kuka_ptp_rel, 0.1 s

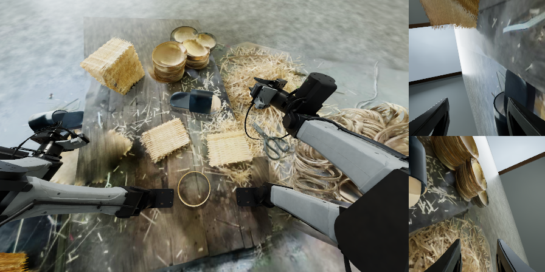R joints -12 81 40 23 -45 -77, 403 -192 282, 80 55 -21, 40 -25 88, 34. L joints 70 114 51 35 56 119, 282 597 163, 95 18 -26, -27 4 -96, 57. Camera 57 7 631, 36 -1 -93, -1 -100 1

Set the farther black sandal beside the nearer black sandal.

R: GRIP(35.3)
L: PTP_REL {A1 -0.48, A2 -1.95, A3 -2.65, A4 2.58, A5 0.18, A6 -0.60}
L: GRIP(57.0)
